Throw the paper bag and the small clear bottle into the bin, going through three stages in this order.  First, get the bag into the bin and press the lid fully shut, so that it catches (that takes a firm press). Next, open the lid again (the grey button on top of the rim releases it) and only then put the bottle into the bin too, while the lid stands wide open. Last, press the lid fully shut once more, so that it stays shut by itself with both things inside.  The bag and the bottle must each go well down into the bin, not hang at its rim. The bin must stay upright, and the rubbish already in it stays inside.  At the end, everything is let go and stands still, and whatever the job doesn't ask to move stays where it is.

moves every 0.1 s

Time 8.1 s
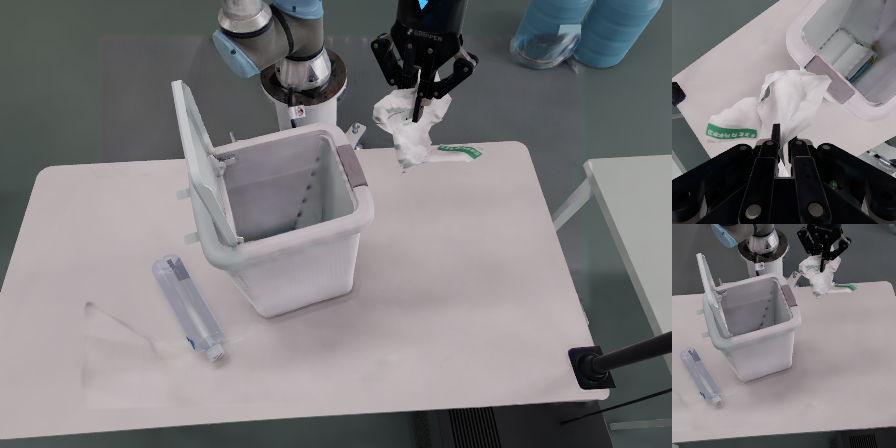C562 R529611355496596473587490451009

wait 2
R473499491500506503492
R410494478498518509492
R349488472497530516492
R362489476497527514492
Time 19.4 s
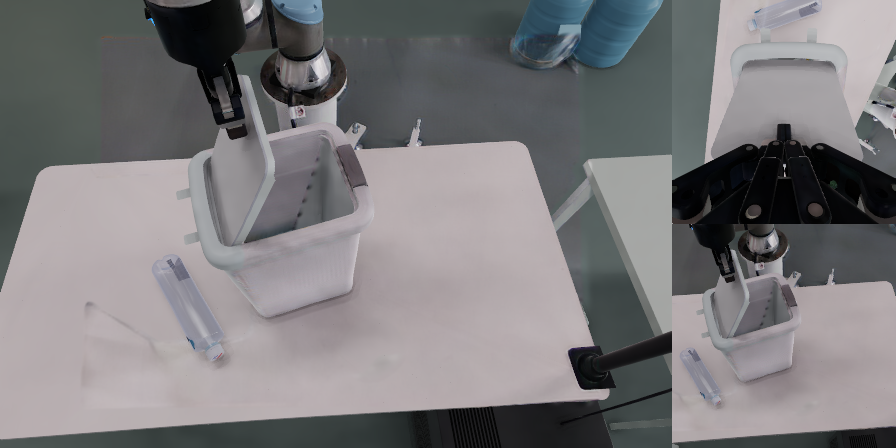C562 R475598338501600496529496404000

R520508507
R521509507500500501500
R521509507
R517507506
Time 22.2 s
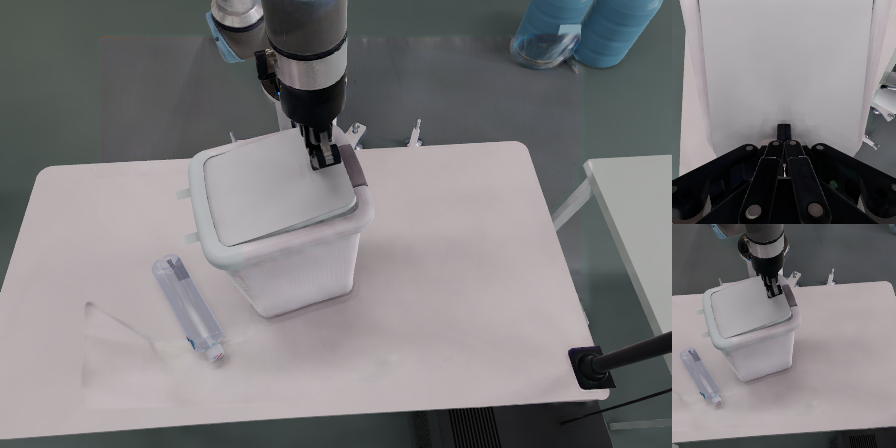C562 R497625345500600501529501404000

R504514502
R503513501
R502510501
R501509501
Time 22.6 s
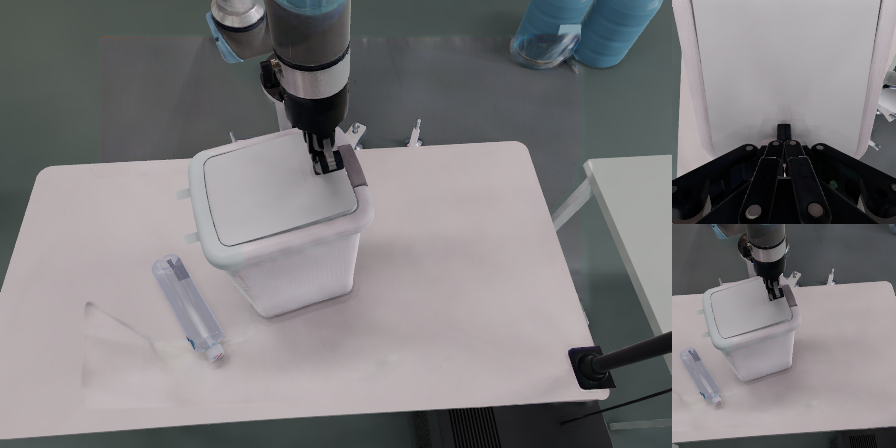C562 R498628345500600501529500404000

R501508500
R501508500
R500507500
R500505500
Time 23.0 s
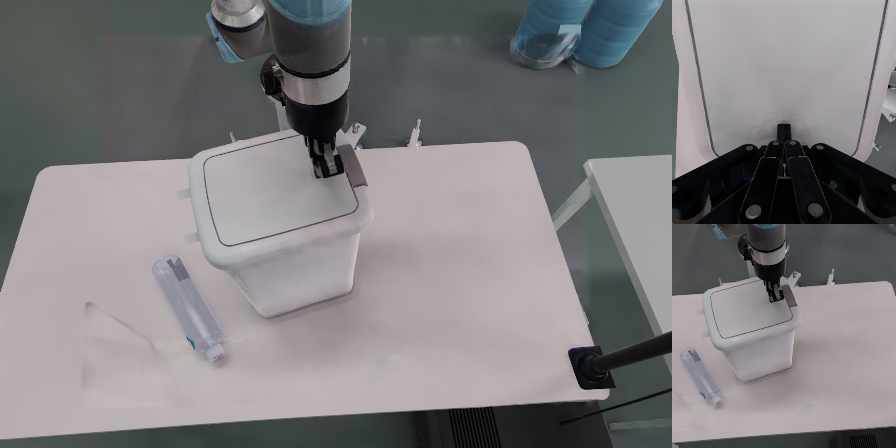C562 R498630345500600501529500404000

R500503500
R500503500
R500502501
R500496501
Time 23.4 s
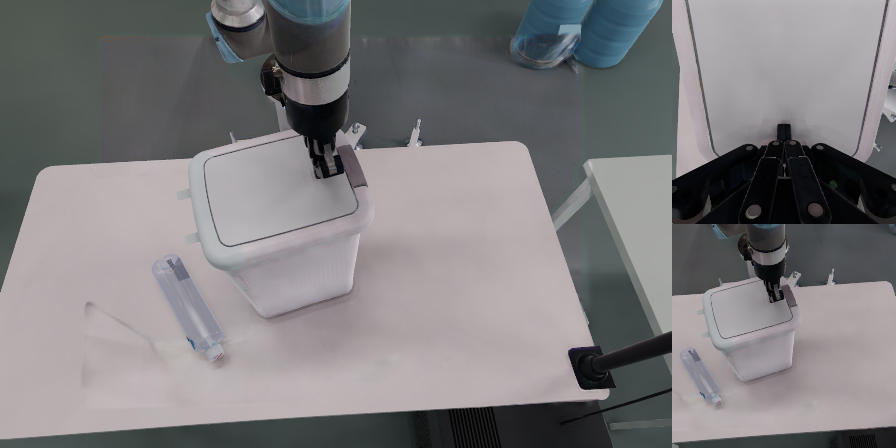C562 R498630345500600500529500404000

R500490501
R500484501
R500485500
R501487499
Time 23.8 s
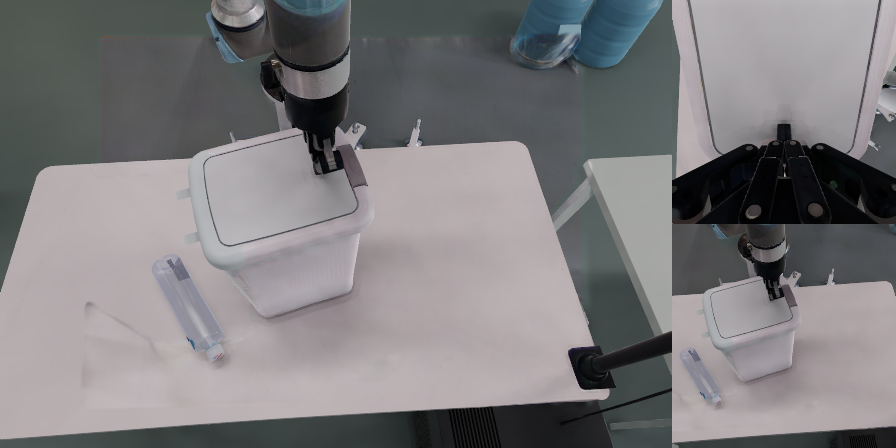C562 R498628345500600501529501404001

R501492499
R501495499
R501497499
hold
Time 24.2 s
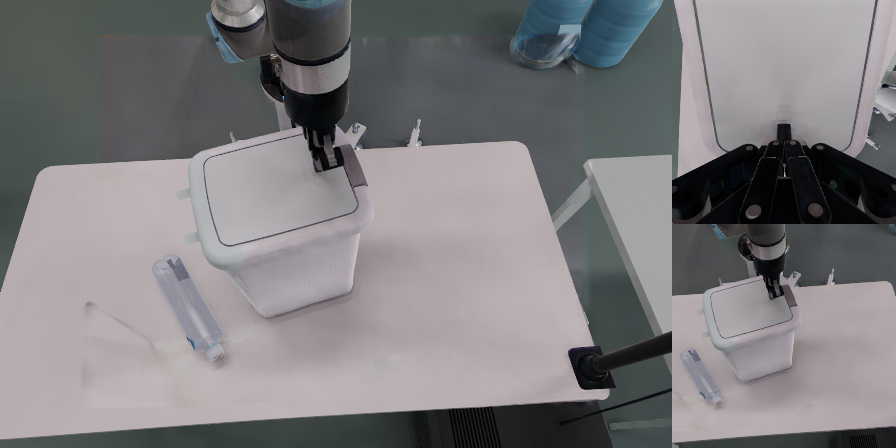C562 R498626345500600501529500404001

hold
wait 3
R505501502
R511501504
R516501506
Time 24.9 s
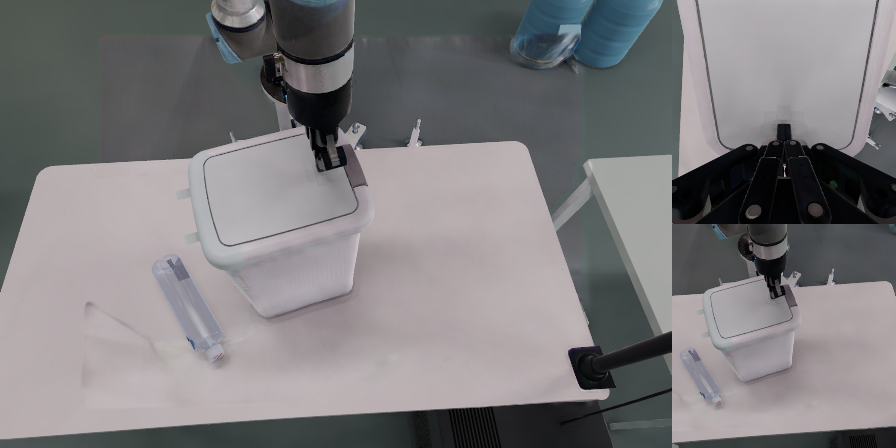C562 R499626345500600500529500404001

R520501507
R522499508
R522499508
R518499507
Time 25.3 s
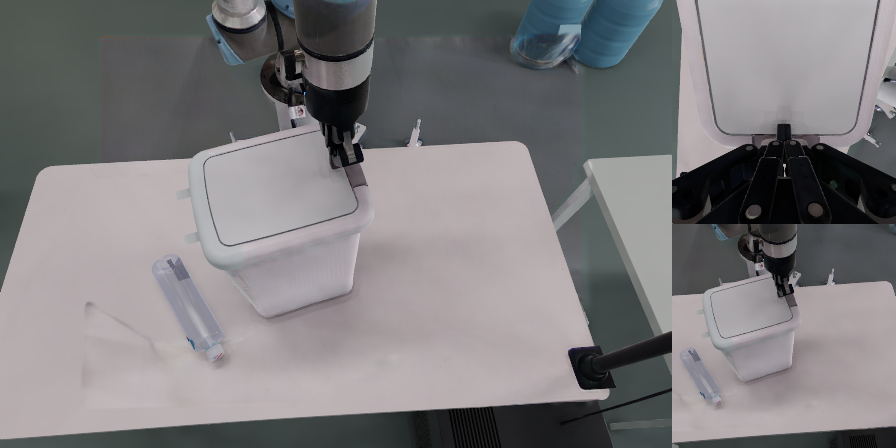C562 R505626347500600501529500404001

R518502507
R518504507
R514504506
R511506505
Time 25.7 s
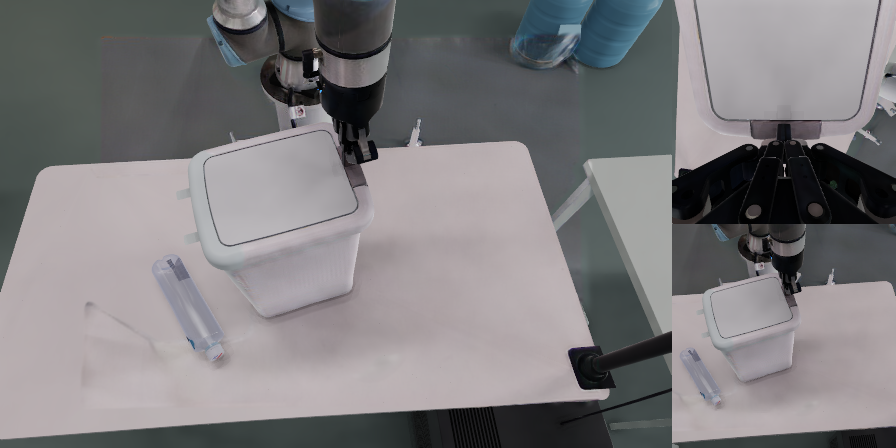C562 R509627348500600501529500404001

R508508504
R505508503
R503509502
R501508501
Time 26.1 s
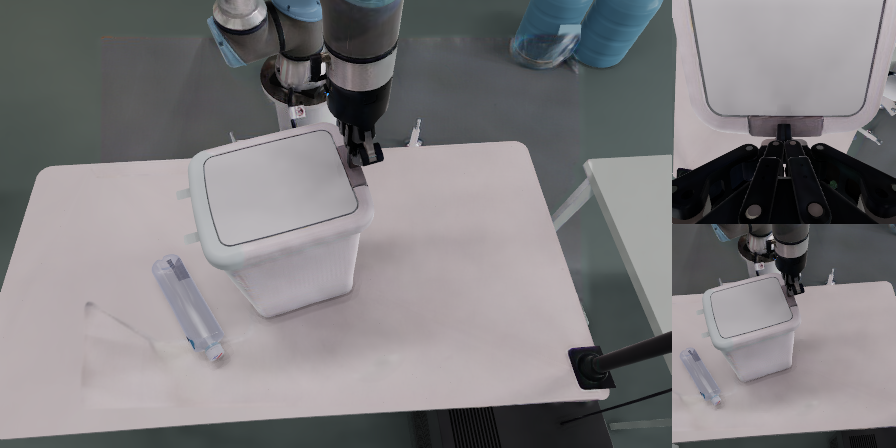C562 R510629348500600501529500404001

R500508501
R500506501
R500504501
R500502501
